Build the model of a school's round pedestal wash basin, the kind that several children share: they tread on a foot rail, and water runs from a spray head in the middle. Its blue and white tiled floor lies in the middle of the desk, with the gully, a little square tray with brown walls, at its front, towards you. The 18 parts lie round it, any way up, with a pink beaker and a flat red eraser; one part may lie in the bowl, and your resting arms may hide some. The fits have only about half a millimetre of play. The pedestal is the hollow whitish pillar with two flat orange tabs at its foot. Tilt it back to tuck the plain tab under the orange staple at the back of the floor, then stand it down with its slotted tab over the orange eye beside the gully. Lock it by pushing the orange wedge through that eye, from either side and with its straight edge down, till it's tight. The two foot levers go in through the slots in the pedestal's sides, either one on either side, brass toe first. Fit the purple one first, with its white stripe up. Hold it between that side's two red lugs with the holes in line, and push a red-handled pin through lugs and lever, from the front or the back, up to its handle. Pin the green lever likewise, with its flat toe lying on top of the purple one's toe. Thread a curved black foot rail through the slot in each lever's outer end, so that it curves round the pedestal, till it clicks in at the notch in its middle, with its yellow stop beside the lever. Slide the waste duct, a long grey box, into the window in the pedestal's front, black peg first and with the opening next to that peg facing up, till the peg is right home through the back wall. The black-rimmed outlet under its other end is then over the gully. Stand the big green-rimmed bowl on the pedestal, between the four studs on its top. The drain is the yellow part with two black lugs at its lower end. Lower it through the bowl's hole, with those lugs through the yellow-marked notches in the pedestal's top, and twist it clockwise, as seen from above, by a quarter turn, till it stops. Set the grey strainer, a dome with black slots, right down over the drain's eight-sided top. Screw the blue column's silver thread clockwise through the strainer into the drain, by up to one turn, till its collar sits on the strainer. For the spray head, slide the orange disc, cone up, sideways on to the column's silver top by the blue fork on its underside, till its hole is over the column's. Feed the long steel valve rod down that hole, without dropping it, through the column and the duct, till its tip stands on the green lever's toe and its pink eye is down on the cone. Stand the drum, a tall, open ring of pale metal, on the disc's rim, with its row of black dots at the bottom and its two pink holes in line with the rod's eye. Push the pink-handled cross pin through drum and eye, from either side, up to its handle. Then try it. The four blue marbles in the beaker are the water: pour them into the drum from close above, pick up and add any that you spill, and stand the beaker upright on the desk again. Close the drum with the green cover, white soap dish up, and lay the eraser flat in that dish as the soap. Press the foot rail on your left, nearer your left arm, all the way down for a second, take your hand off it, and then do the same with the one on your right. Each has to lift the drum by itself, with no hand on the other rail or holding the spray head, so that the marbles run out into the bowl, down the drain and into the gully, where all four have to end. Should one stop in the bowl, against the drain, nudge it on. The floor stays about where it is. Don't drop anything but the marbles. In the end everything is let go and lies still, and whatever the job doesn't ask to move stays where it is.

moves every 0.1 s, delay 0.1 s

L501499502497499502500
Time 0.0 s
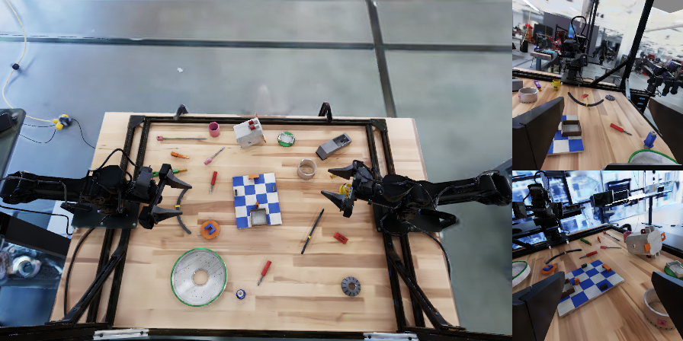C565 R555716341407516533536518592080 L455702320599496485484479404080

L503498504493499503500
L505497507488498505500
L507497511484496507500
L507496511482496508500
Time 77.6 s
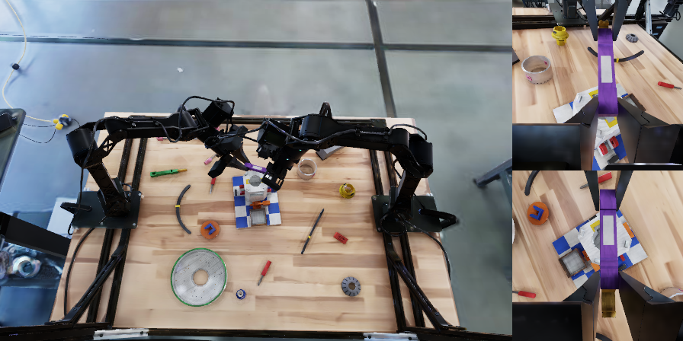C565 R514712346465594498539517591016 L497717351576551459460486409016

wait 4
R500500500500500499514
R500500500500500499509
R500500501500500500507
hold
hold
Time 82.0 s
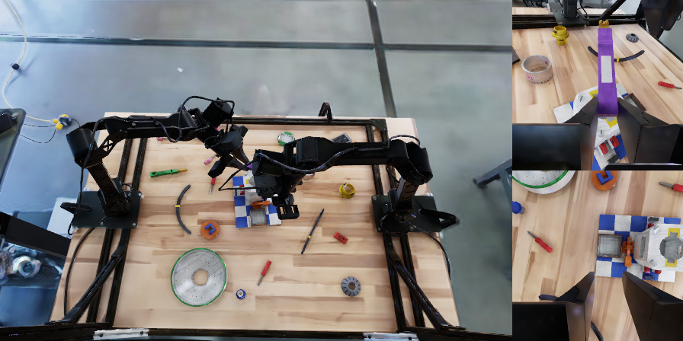C565 R514711323472595486479508598025 L497717351576551459460486409016

R499507491501492501500
R499510488501491501500
R499509487500491500500
R500506491500493500500
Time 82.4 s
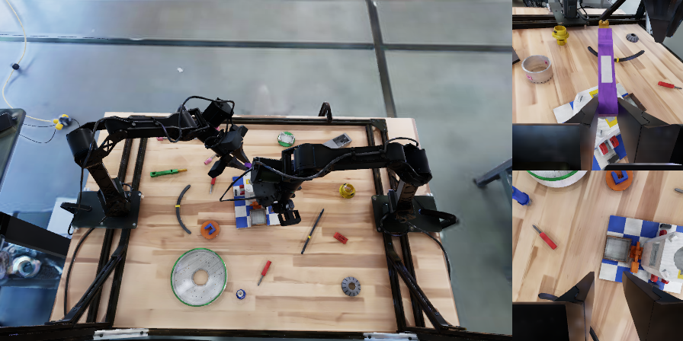C565 R513715318473595483468508594025 L497717351576551459460486409016

R500506492500493501500
R500509490500492501500
R500509488501491501500
R501509488501491501500
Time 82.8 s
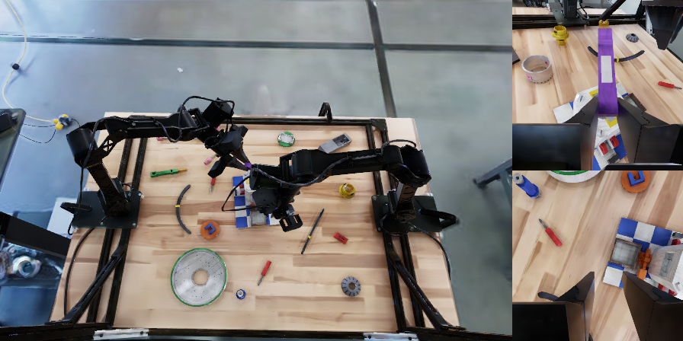C565 R513718314474595481458507591025 L497717351576551459460486409016

R500508492500493501500
R500508492500493500506
R501509490500492500506
R501510488500491501505
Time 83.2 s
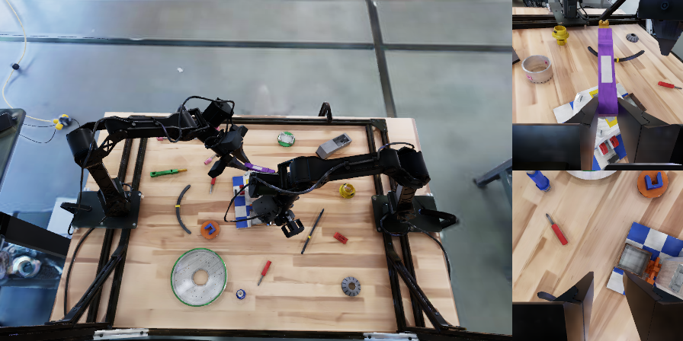C565 R513721311476595478449507586029 L497717351576551459460486409016

R501510489500491501500
R500508491500493501500
R501509491500493501500
R501510490500493501500
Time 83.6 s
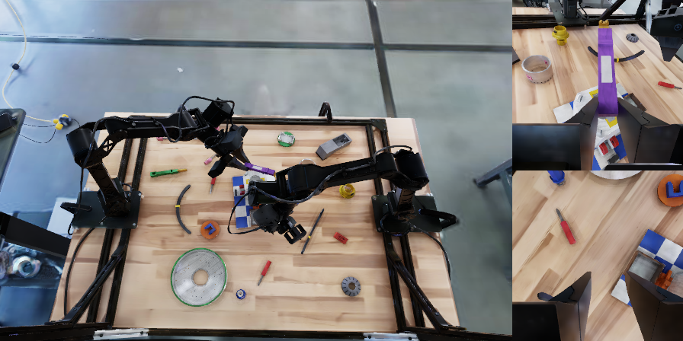C565 R513725307477594475440506580030 L497717351576551459460486409016

R501511489500492501500
R501510489500491501500
R501509490500492501500
R501510491500492501500
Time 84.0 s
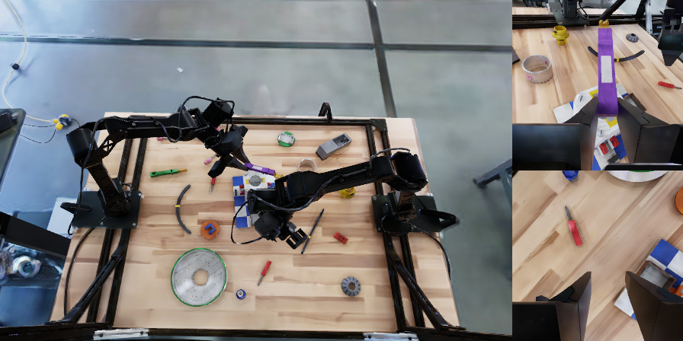C565 R514729302479594473430505572030 L497717351576551459460486409016

R502510491500493502500
R502512490500492502500
R502512489499492501500
R501507492499494501500
